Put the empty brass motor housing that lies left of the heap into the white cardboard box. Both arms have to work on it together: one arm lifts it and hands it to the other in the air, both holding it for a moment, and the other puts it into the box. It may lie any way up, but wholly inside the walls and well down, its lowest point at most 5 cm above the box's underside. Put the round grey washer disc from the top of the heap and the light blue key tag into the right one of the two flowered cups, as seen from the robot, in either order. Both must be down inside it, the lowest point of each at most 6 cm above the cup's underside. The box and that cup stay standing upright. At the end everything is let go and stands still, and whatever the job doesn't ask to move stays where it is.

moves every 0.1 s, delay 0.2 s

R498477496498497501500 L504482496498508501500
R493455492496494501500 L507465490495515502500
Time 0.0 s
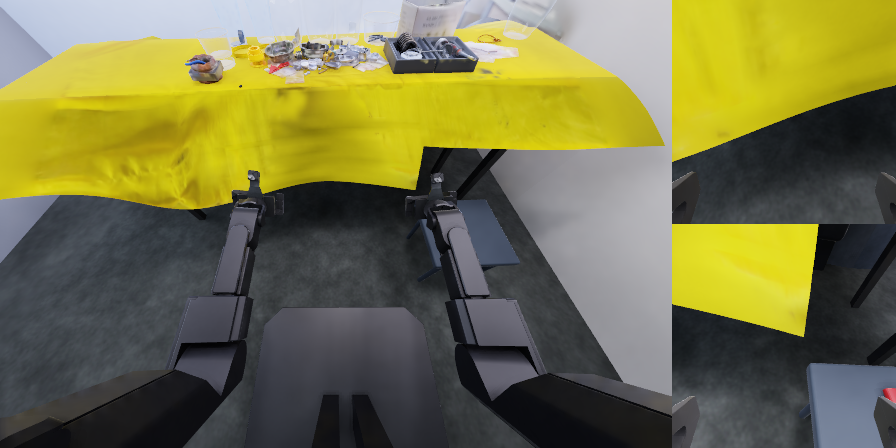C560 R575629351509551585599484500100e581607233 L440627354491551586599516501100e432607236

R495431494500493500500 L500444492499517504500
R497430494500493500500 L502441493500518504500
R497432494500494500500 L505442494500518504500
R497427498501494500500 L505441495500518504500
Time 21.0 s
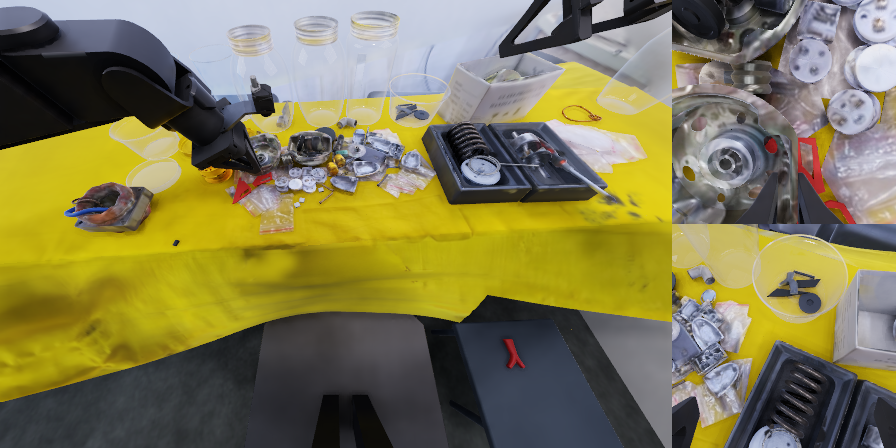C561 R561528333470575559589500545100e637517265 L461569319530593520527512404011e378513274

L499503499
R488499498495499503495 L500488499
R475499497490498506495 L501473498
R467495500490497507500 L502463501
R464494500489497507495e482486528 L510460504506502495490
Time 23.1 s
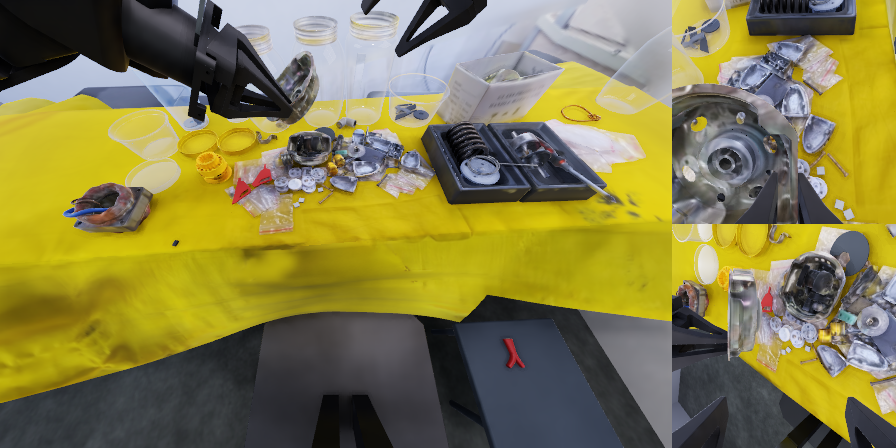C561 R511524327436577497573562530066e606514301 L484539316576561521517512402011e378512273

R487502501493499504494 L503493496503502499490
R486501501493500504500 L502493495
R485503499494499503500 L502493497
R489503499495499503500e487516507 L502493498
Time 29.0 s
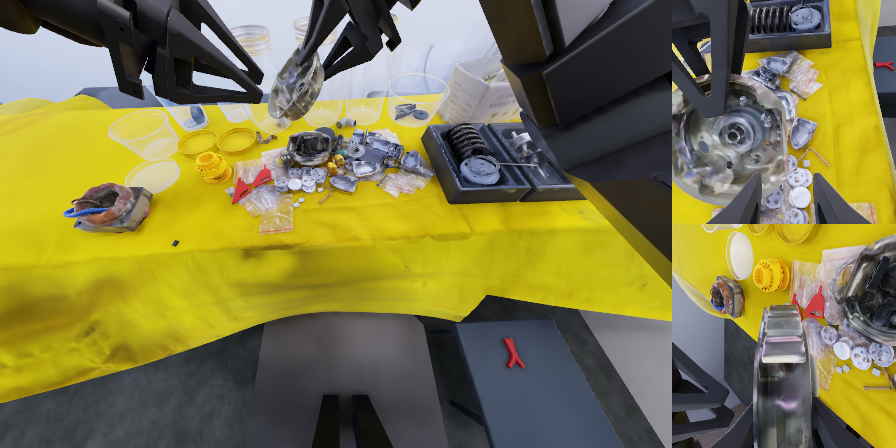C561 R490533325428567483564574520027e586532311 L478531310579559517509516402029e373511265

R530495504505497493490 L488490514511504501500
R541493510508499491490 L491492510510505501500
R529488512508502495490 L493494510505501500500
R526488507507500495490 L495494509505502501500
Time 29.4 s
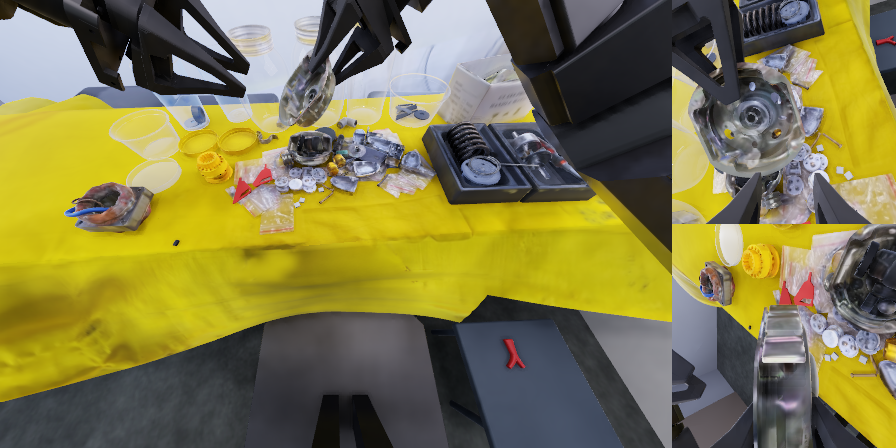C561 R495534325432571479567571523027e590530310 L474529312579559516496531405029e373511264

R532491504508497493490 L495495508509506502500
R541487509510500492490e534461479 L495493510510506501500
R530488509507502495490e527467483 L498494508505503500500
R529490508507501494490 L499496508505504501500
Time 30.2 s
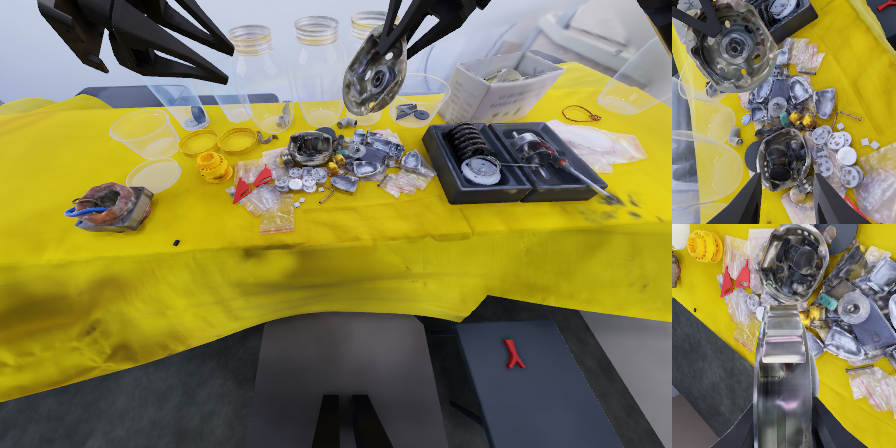C561 R517530329446583487574554539027e607513300 L470526314578561516478550416029e374511266

R535491515508498493490 L498499507508507502500
R542490519508500493490 L499496510508507501500
R542490521508497495490 L498497509509508501500
R539489521509492496490e514469477 L498497510510509502500
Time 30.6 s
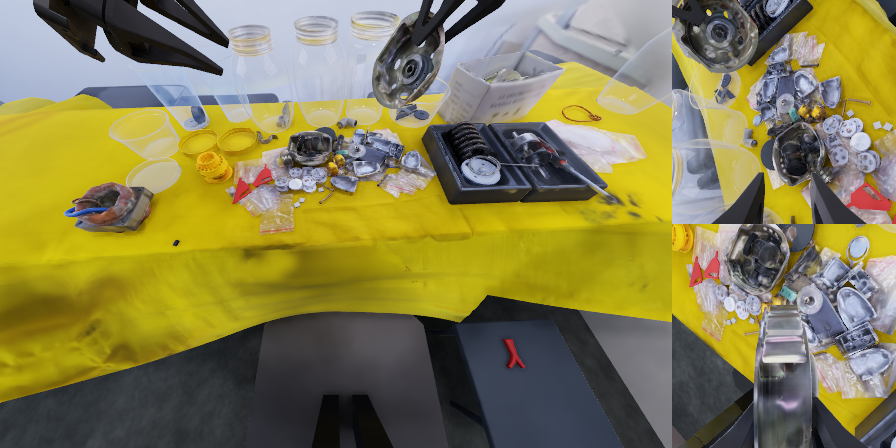C561 R528529332453588492576545547027e613505294 L469525315577561516469559425026e375513268

R534490519506496497490e510472480 L499496508507507500500
R536491521506497496490 L500495509508506500500
R535493521507492497490 L498498508509508501500
R534492522507495497490 L501496506507508500500
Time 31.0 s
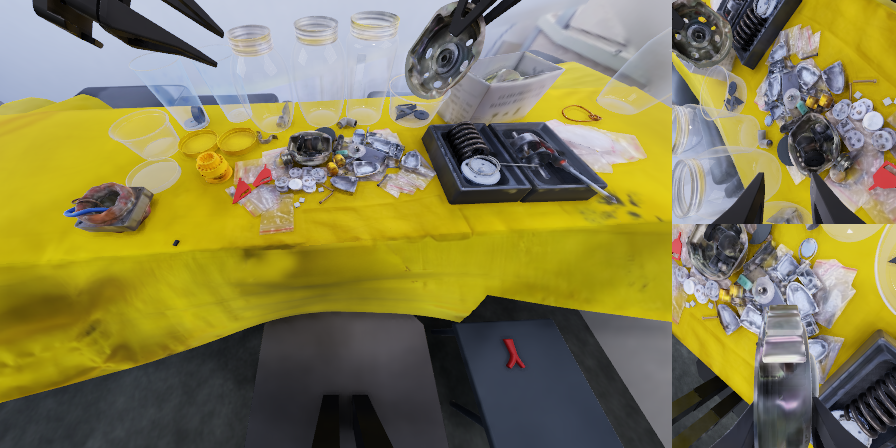C561 R540528338460591494571535561027e617497288 L468525318576563516458567439026e376518272

R536490524507496497490 L501495507507508500500e510517515
R536490524507493497490 L499496508509509501500e508512512
R535491524507495497490 L501495503507509500500
R535491525507495497490 L502498500509509501495
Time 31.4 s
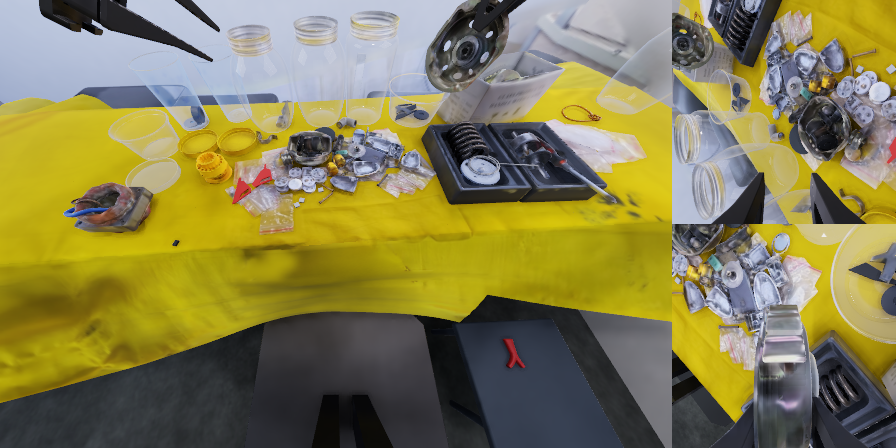C561 R551528345464593495560527575027e617491285 L466524321575564515448572454026e379524277

R535492525507493497490 L503500498511511503495
R532490526507495497490 L506502493508512502500e493483489
R530489525508494497490 L501503498509509505500e489473483
R531489524508493496490 L490502501509507506500
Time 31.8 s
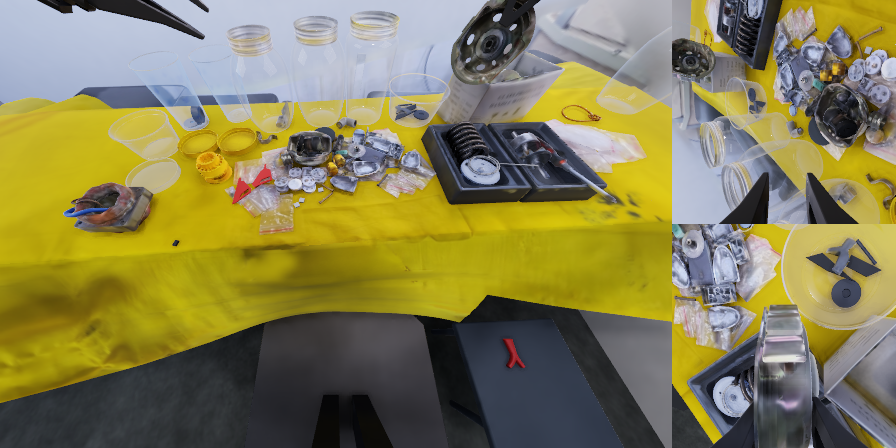C561 R563529353468595498550519584027e614486286 L466521323578561514444578471021e380525278

R530489523507495497490 L492498502509506503500
R521489517506499497490 L495502501505503503500
R518489514505500498490 L497503499
R517489511505497498490 L498500500
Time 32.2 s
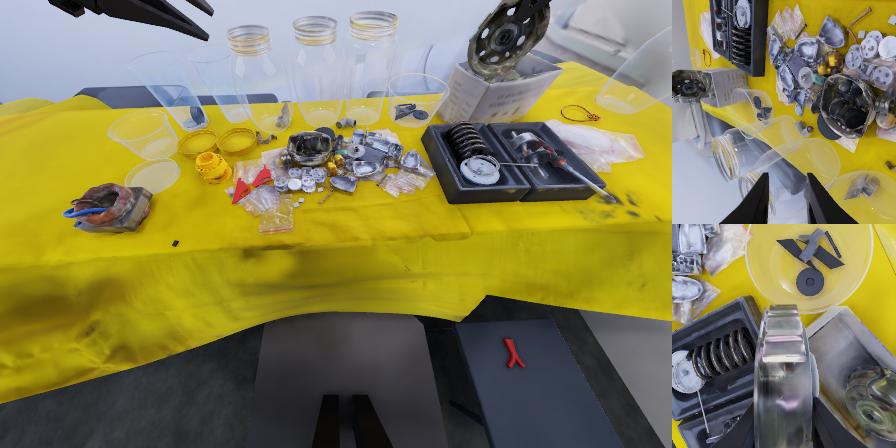C561 R572529361471596501539511591027e607483290 L465522324576563513438577487021e377518274

R517490513505499497490 L497500499
R514488510505499498490 L497500499e498493495
R513489508504499499490 L497500500e497493495
R512490507503499499490 L497499500
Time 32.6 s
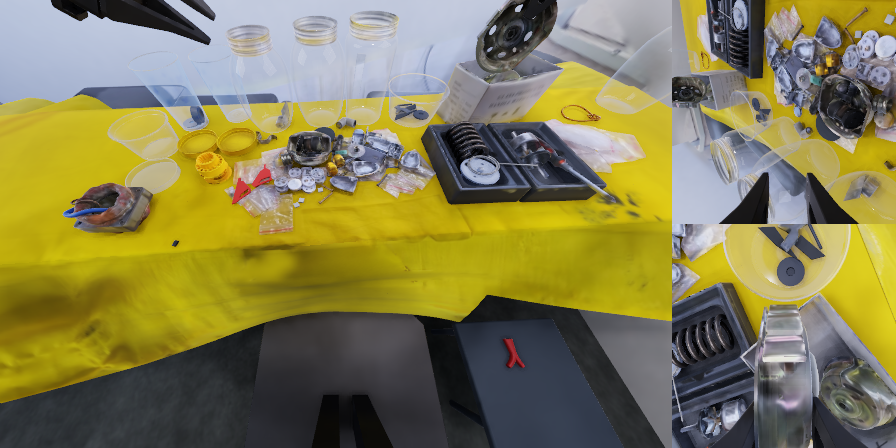C561 R577529364473596503534507594027e602482293 L465522324576564513437577488021e377518273

R511494507503499498490
R507490505
R507495504502500499490
R505493503
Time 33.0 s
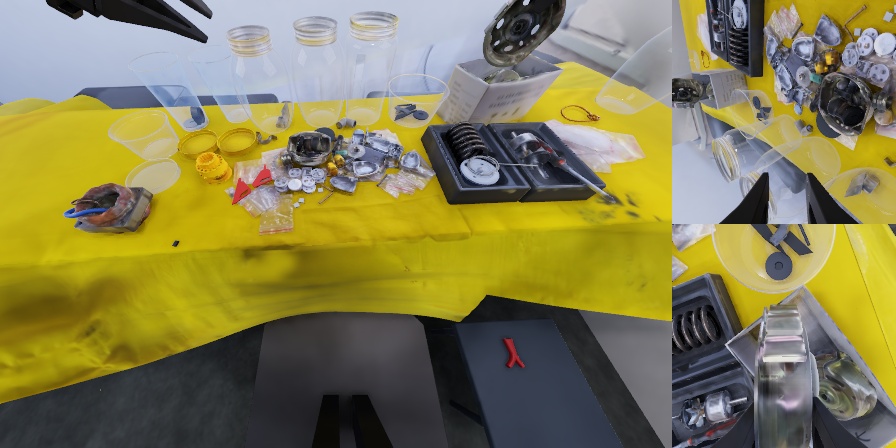C561 R580527367473596506531503595027e600482294 L465522324576564514437577489021e376516272

R506498504501500499490
R505495503
R505496503
R504495501
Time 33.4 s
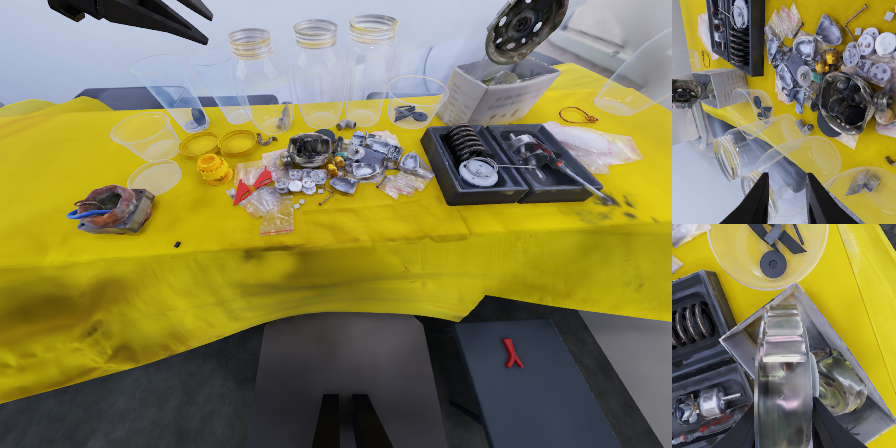C560 R582523365474596507530501596027e600478292 L465518320576564514437577489021e377512268

R503494501
R503495501
R503495501
R503495501
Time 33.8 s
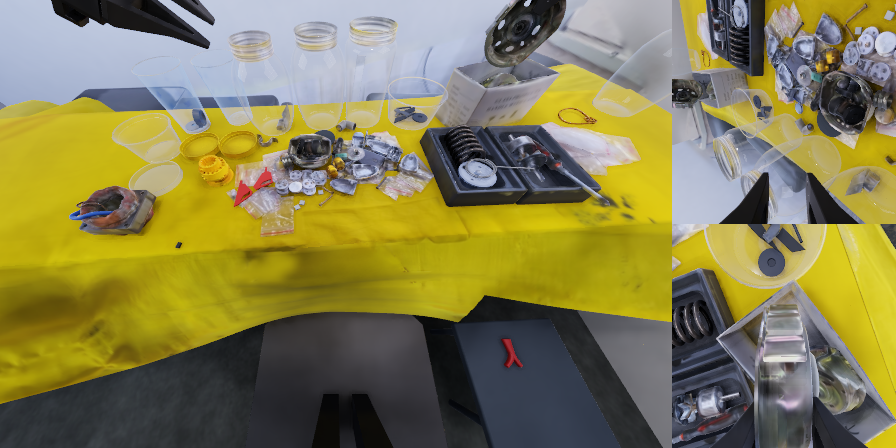C560 R583524365474596507530501595027e600478293 L465519320576564514437577489021e377512268

R502496501
R501497501
R501497500
R500498500
hold
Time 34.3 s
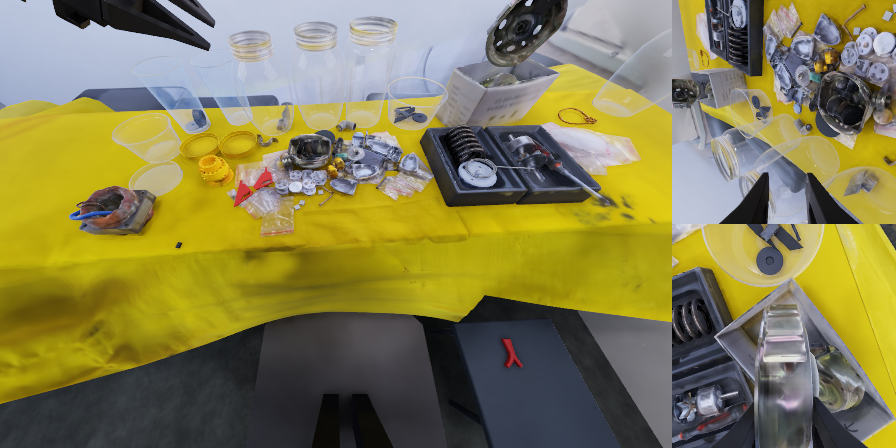C560 R583524365474596507531501595027e600479293 L465519320575564514437577489021e377512268

R498514500
R497529500500498500490
R497525497
R496530495498498502490e517519500
R501531497e520521498
R498521496499500505490
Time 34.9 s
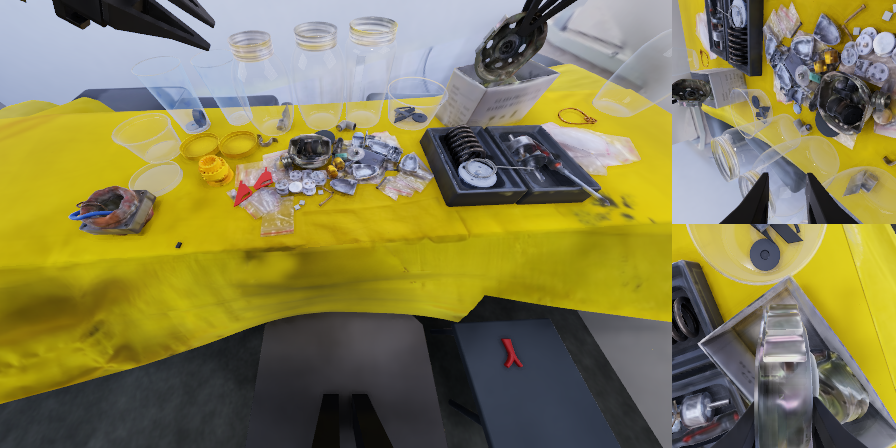C560 R583532366478597508529498596027e601481294 L465519320575564514437577489021e377512268

R500520496
R498517498
R499519498
R501516496
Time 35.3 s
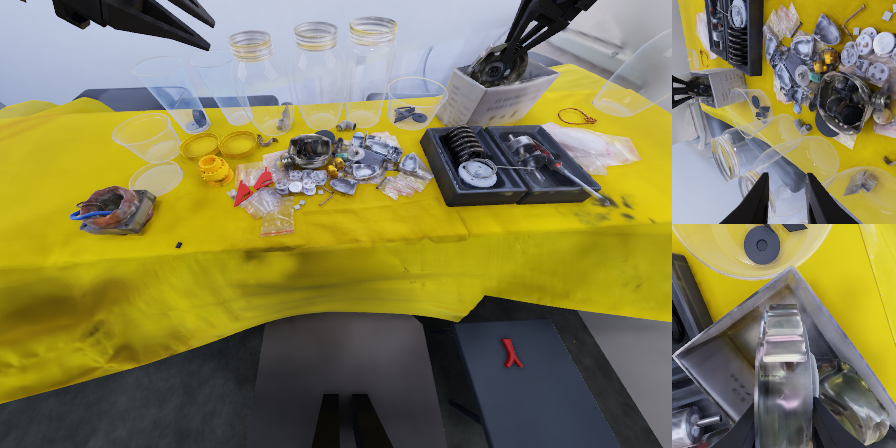C560 R583541366477597508529499596027e605486294 L465519320575564514437577489021e377512268

R500512497
R501509498
R501510497
R501508497
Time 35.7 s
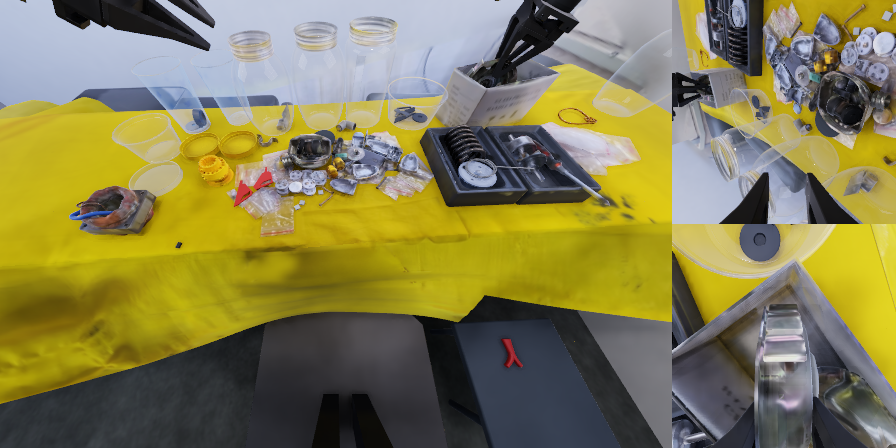C560 R582547366477597508529499596027e606489294 L465519320575564514437577489021e377512268

R501506497
R500506498
R501508497
R501509497
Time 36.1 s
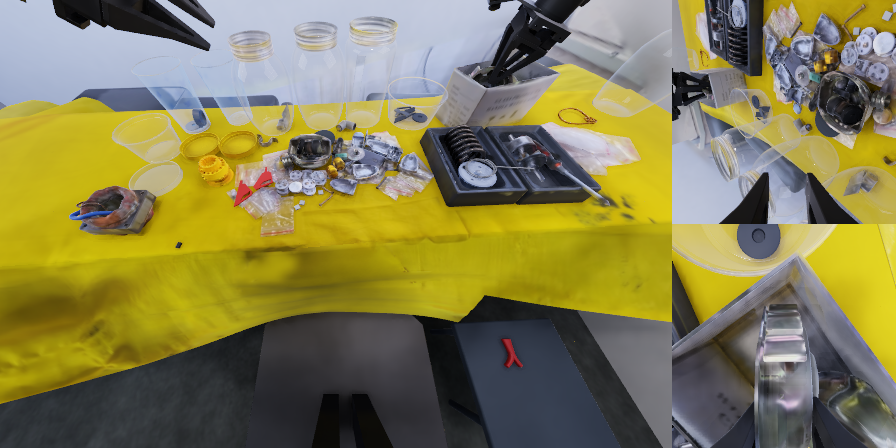C560 R582549366476597508529499596027e607491294 L465519320575564514437577489021e377512268

R501507498
R501504498500500502528
R501501498500500501528
R502500498500501501524
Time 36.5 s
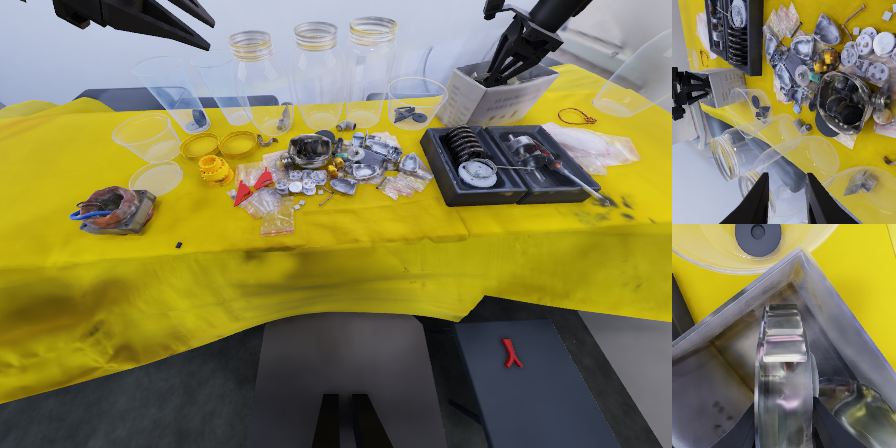C560 R582552366476597507529500596028e607492294 L465519320575564514437577489021e377512268

R502500498500500501505
R502500497
R501501498
R500502498
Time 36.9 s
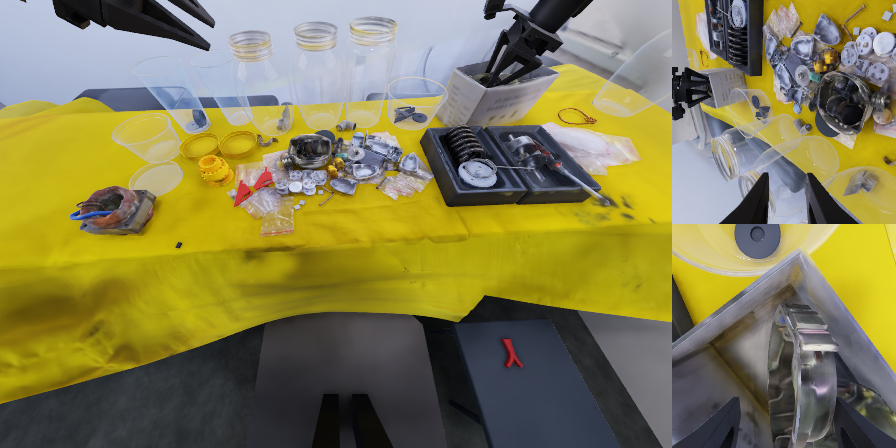C560 R582552366476597508529499596053e608492294 L465519320575564514437577489021e377512268

R500502498
hold
hold
hold
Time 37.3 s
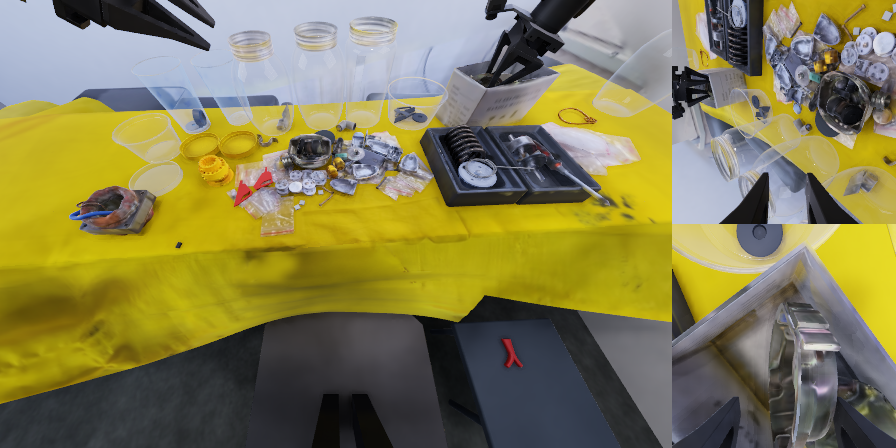C560 R583552366475597508529500596053e608492294 L465519320575564514437577489021e377512268

hold
R500481500
R500462500
R502448503
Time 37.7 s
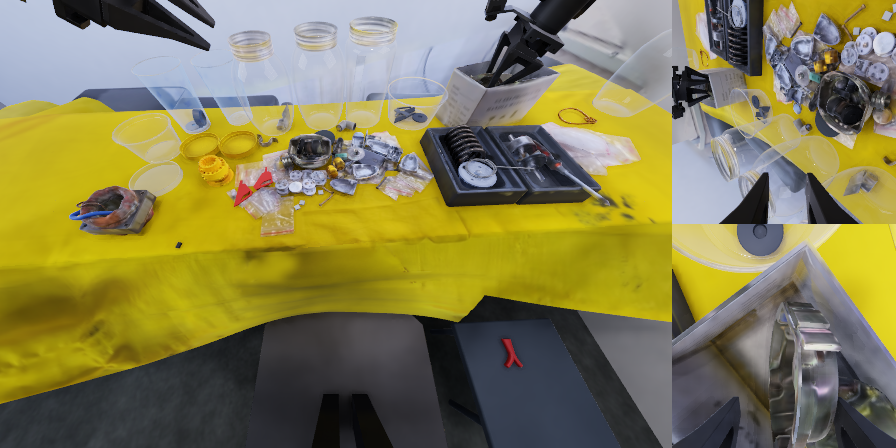C560 R582552365475597507528501596053e608492294 L465519320575564514437577489021e377512268

R502437507504502499500
R490442502504500497500
R481452493502498496500
R471470484501495496500
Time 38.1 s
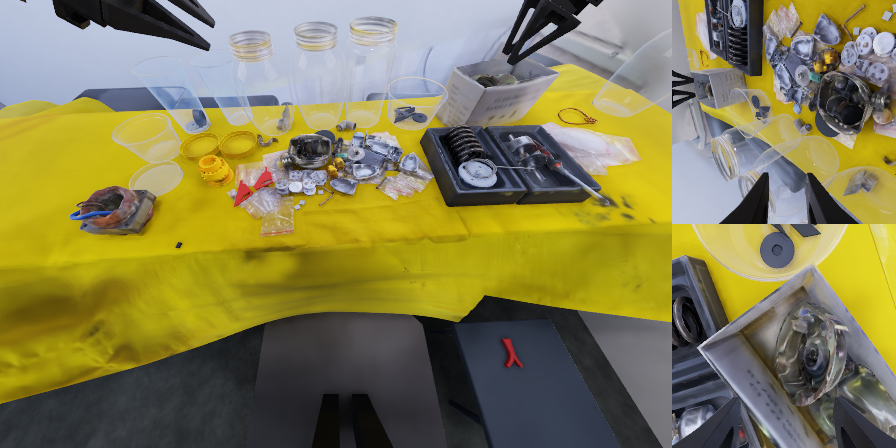C560 R583537364473596505529503596053e606485292 L465519320575564514437577489021e377512268

R465486481502494495500
R463495476500493496500
R477494483500494497500
R481492485501495497500
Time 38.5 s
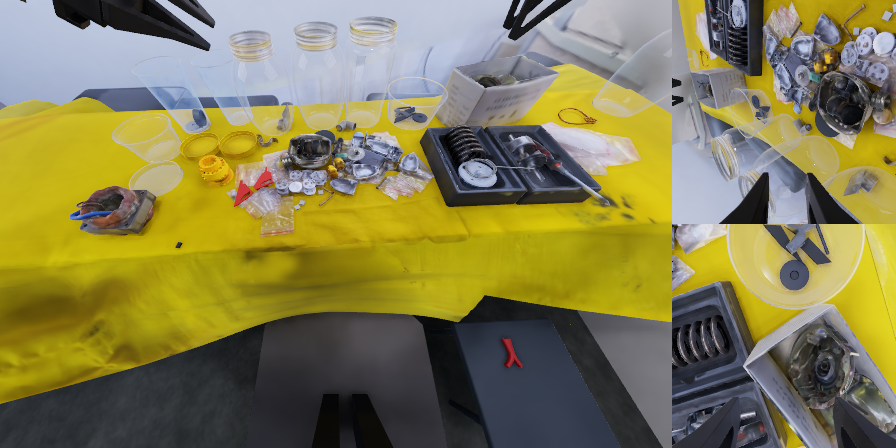C560 R572530359478597505526501597053e605477288 L465519320575564514437577489021e377512268

R477493484501497497500
R468493477501494496500
R479493484501495497500e500491495
R478495485501495497500e499493497
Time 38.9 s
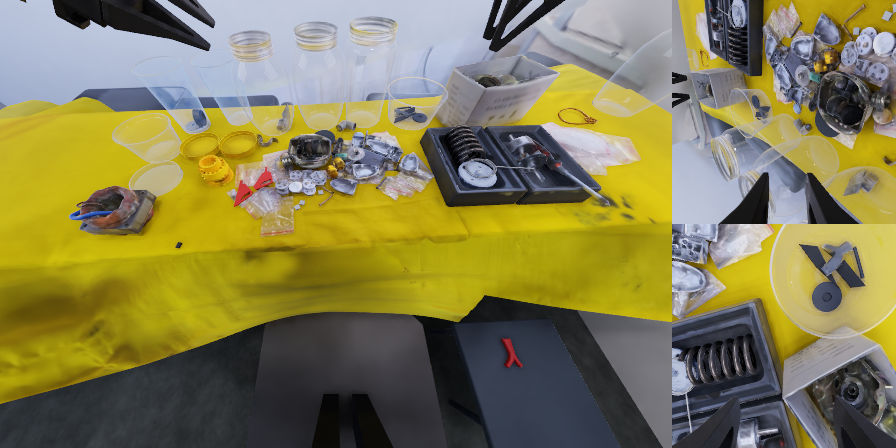C560 R563531352481598502521502598053e605475287 L465519320575564514437577489021e377512268

R471497485501496497500
R464500478500493496500
R475496485501495497500
R473495487502494497500
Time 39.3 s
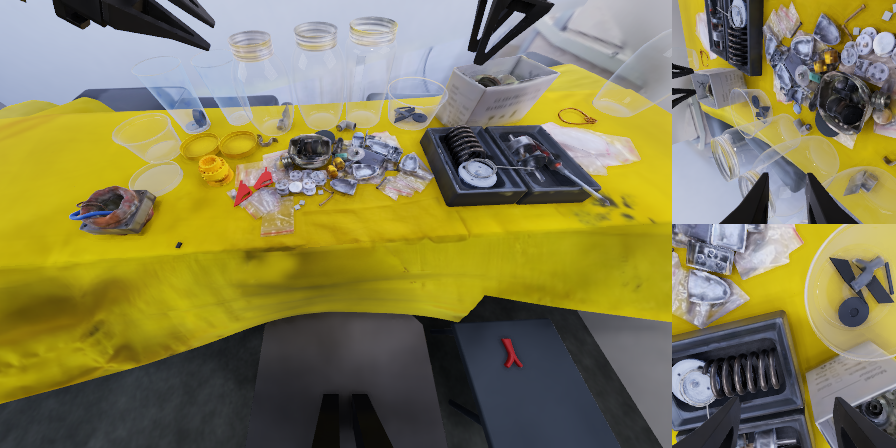C560 R555534346486599500518502598053e605473286 L465519320575564514437577489021e377512268

R471498488502495497500
R463501484501492496500
R474498489502494497500
R476501491502491498500
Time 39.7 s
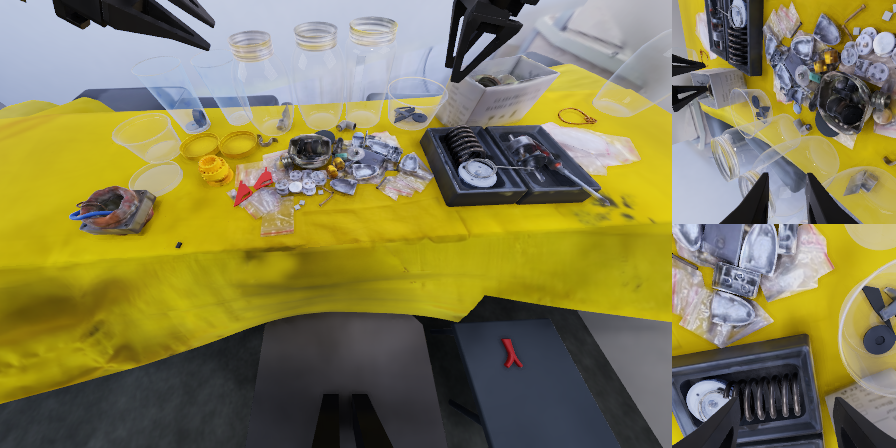C560 R546537340489599499513503599053e602472287 L465519320575564514437577489021e377512268

R472506491501488497500
R468509490500486497500
R466516490499485497500e476507519
R469522492499486498500
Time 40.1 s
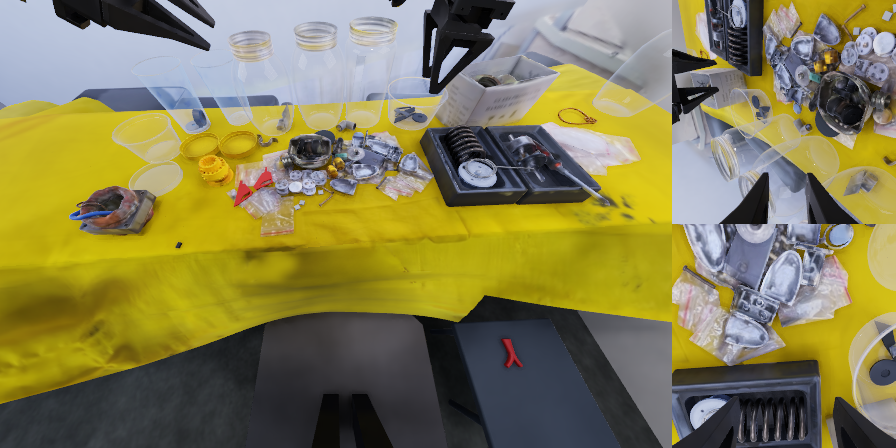C560 R537539337493600500501501600053e596471290 L465519320575564514437577489021e377512268

R471521493499487498500
R470519494499487498500
R470519497499487498500
R472519498499488498500
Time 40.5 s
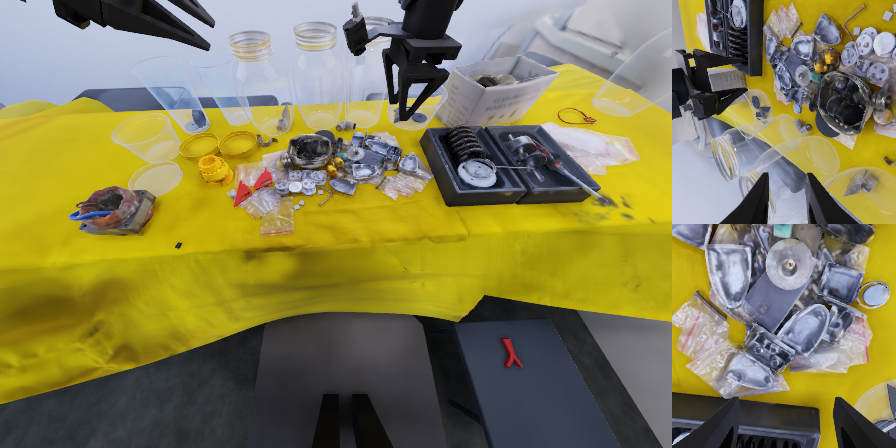C560 R526548333497600497481502598053e588476297 L465519320575564514437577489021e377512268

R482511502500494499500
R485506502500495500500
R485505503501494499500
R483508501500495499500
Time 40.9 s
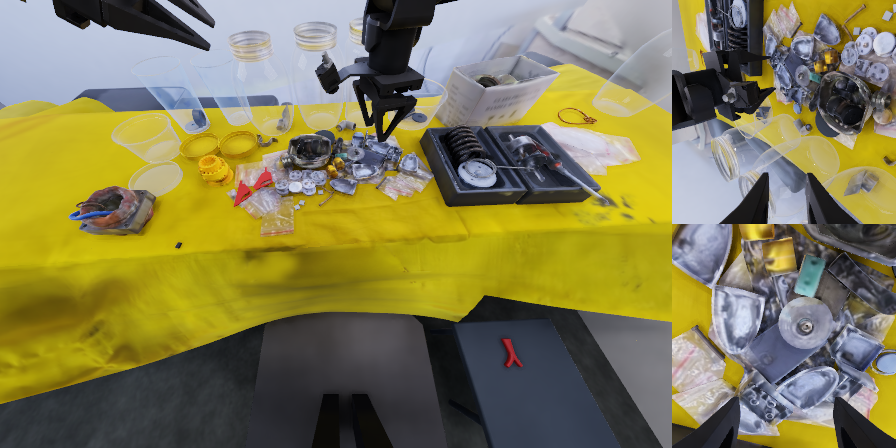C560 R518556331500600495467505594053e580481303 L465519320575564514437577489021e377512268

R484507500500495500500
R489504502501497500500
R490502503501498500500
R489501502500497499500
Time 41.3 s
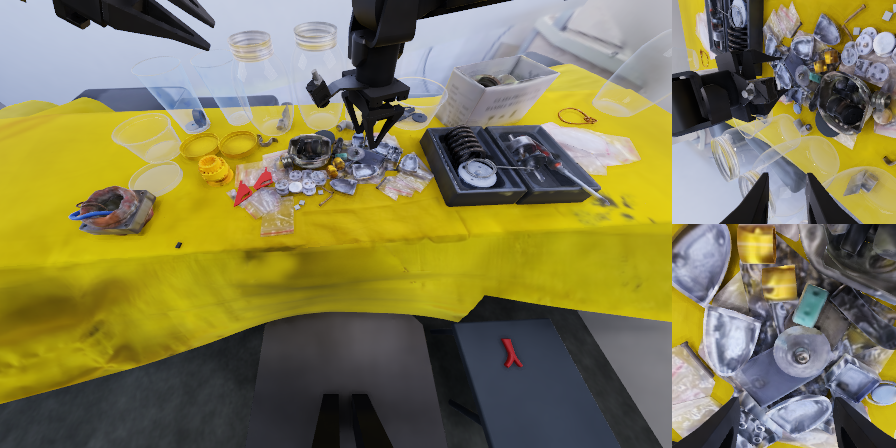C560 R514560331501600495460505592053e576483305 L465519320575564514437577489021e377512268

R489502502500497499500
R489503502501497500500
R492502502
R493499502
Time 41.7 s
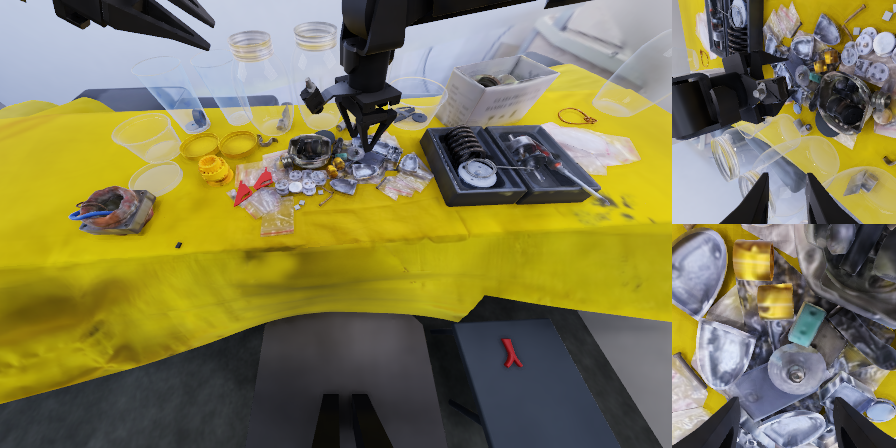C560 R512562331502600495456506590053e573485306 L465519320575564514437577489021e377512268

R494497503
R495497503
R495497502
R495497502
R496497502
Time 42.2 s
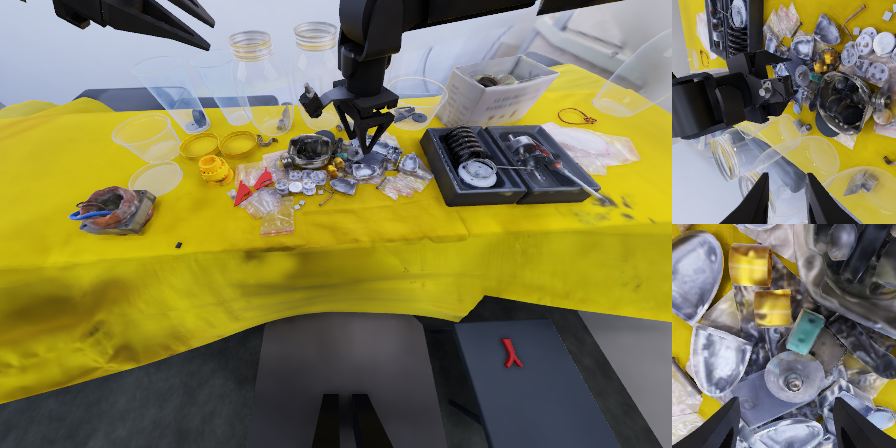C560 R511563331502600495456506589053e573486307 L465519320575564514437577489021e377512268

R498497501
R499497501
R500498500
R500498500
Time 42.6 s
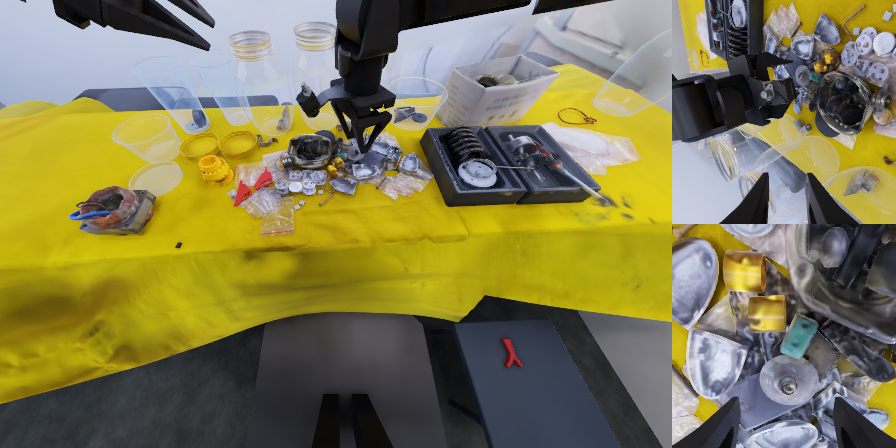C560 R510563331502600495455505589053e572486307 L465519320575564514437577489021e377512268

R500498500
R500498500
R500498500
R500498500
R500498500
hold
R498501499501493500500
R497504498502486501500
R495508498501487502500
R496514497500490502500
R498515498499495501500
R499512498
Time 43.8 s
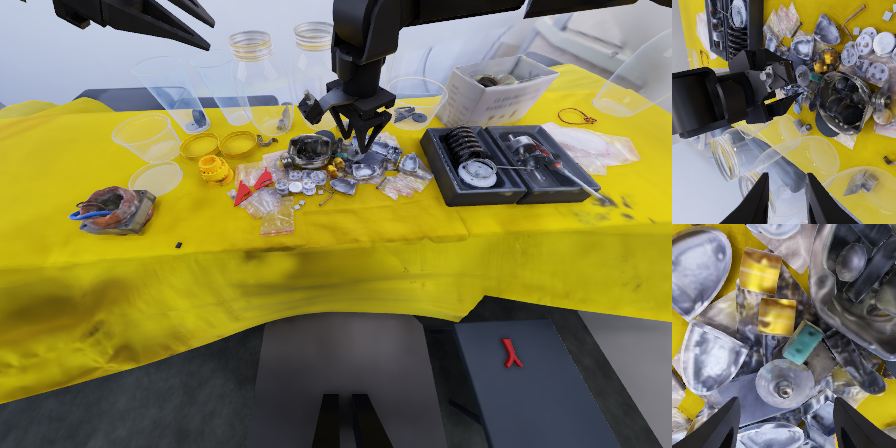C560 R510564331501600500441501580053e572488308 L465519320575564514437577489021e377512268

R501510500
R500507499
R501508499
R501509500
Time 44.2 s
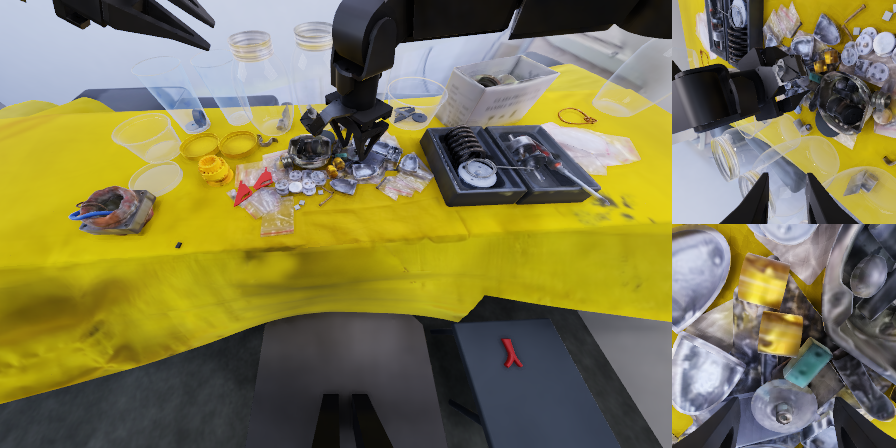C560 R509567330501600499438501579053e572492309 L465519320575564514437577489021e377512268

R501511499
R501510499
R501508499
R502508498
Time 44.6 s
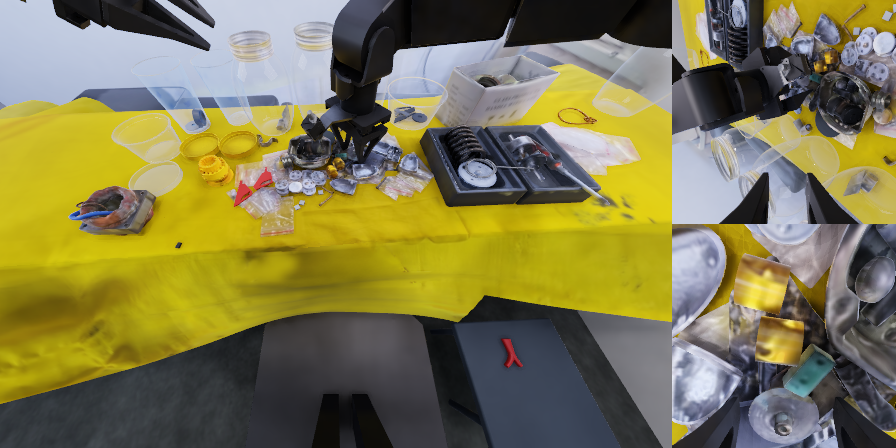C560 R509569331501600499438501578053e572493309 L465519320575564514437577489021e377512268

R502508498
R502508498
R502508498
R502508498
R502508498
R502508498
R502507498
R502507498
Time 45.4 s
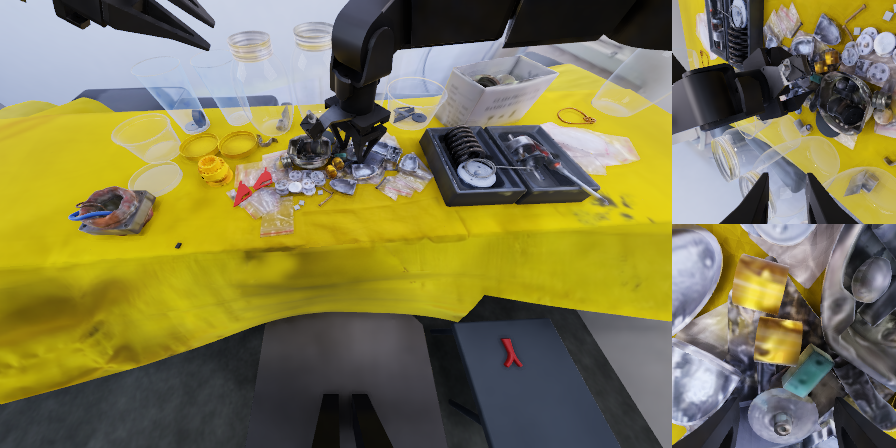C560 R508569331500600500438500578053e572494309 L465519320575564514437577489021e377512268

R502507498
R502506498
R502506498
R502506498
R502506498
R502506498
R502506498
R502506498
R502506498
R502506498
R502506498
R502506498499501500495
R502506498499501499495
R502506498498500499490
R503506498498500499490
R502506498499501499490
R502506499499501499490
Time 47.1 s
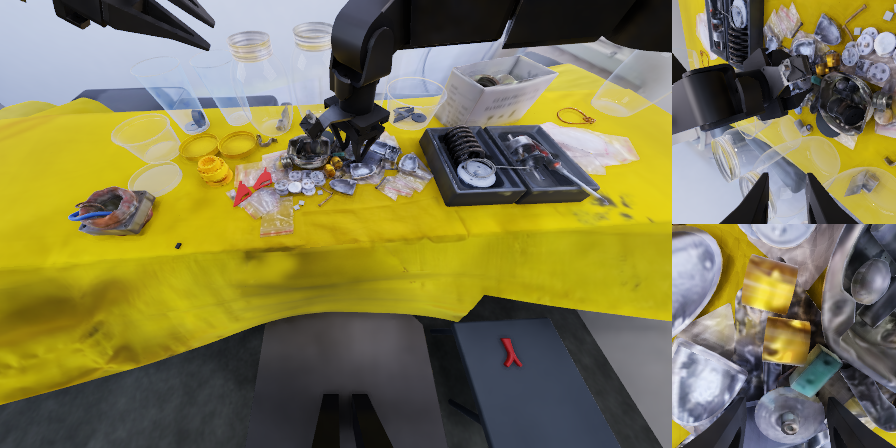C560 R508569331500600500438500578043e573494310 L465519320575564514437577489021e377512268

R503506498499501499490
R503506498499500499490
R503506498499500499495
R503506499499500499495
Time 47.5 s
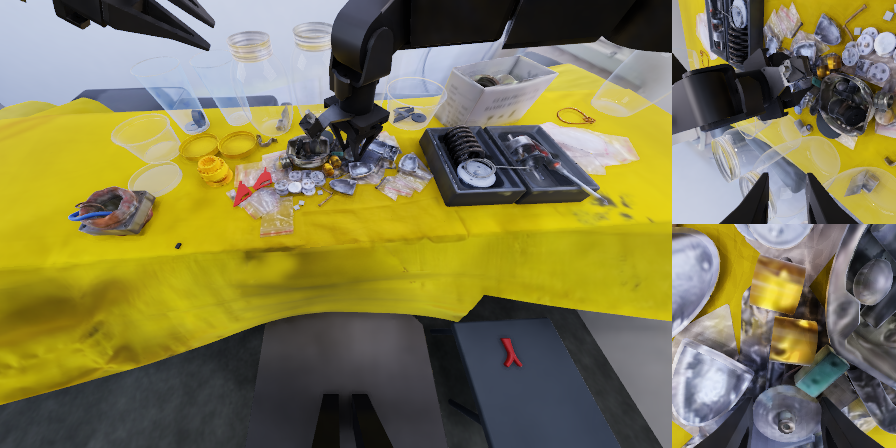C560 R508569331499600500438500579038e573494310 L465519320575564514437577489021e377512268

R503506499499500499495
R503506498499500499505
R503506498
R503506498
R503506498
R503506498
R503506498
R503506499
R503506499
R503506498
R503506498
R503506498
R503506498
R505493500
R507479502
R505469503499502500500
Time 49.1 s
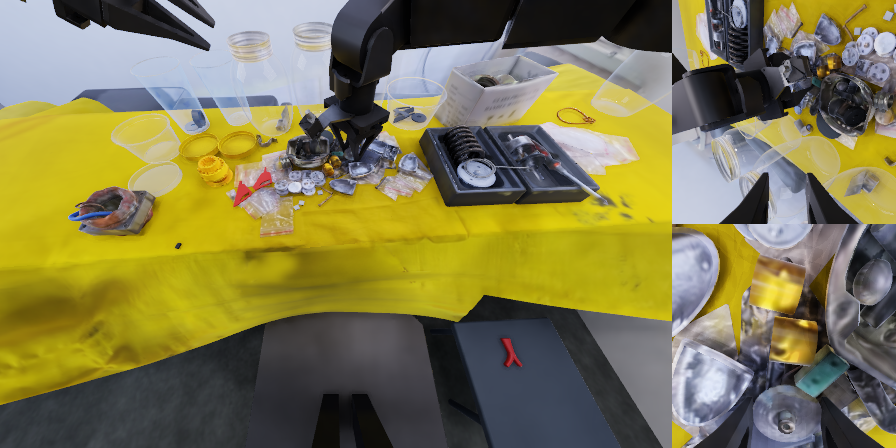C560 R508569331499600499438500579038e573493309 L465519320575564514437577489021e377512268

R501461508502504502500
R497466508502506505500 L511510502
R495476504499507508500 L521520503
R496483501498507509500 L527526499498503500500
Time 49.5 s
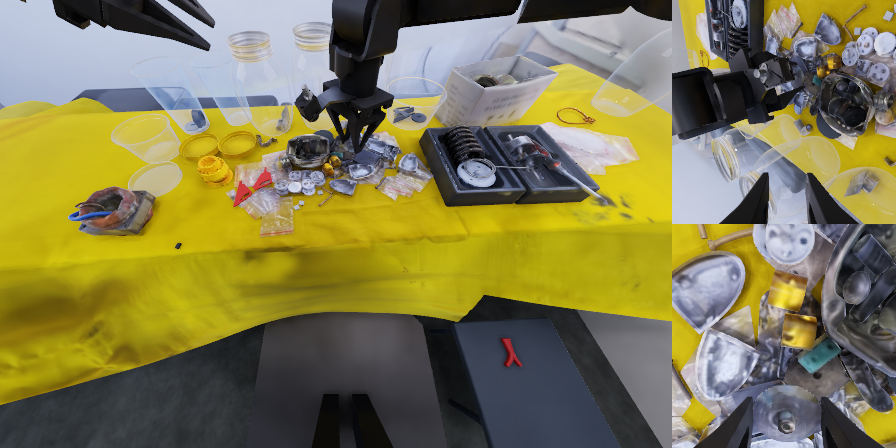C560 R507561329496600495440502580038e573489308 L465519321575564516437577488021e378513268

R495483501498508510500 L533526497498505500500
R492482497497508511500 L533525499499503500500
R491484496497506509500 L531523498499503500500
R490483494496507511500 L521512495500504500500
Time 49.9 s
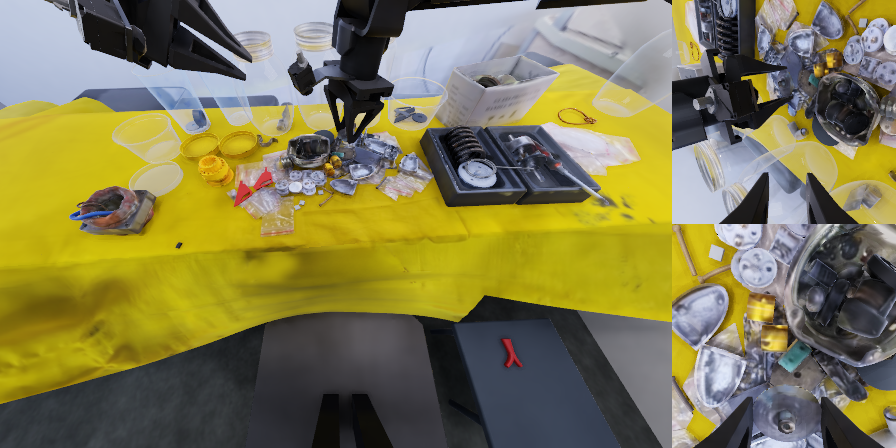C560 R504556330483598492450499587038e576487307 L472529324574565517437576486021e380517273

R486480494496509513500 L511503495500504500500
R487481492495509514500 L506500496
R486484490494509514500 L506500497
R488486490494508513500 L506499498
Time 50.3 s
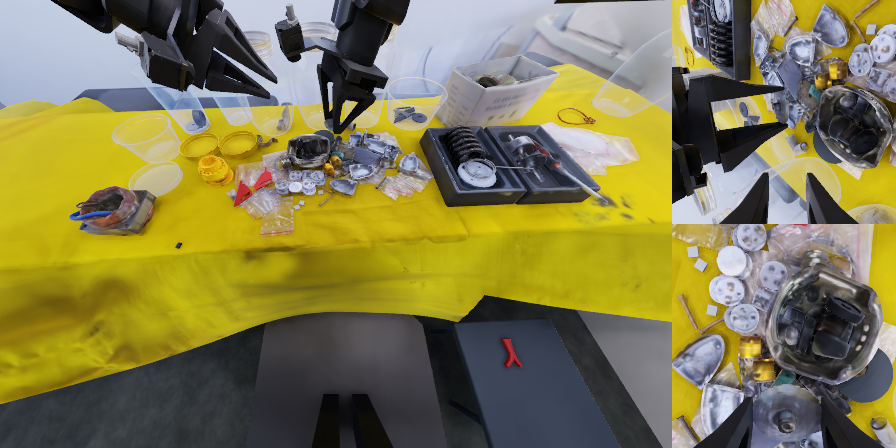C560 R497550328466593490462496592038e580488306 L477534324574565515436576486021e383521277

R491488491495506511500 L506499498
R493489492496505509500e513509499 L505499498
R497492494498503505500e509507499 L503500498
R497493494498502504500
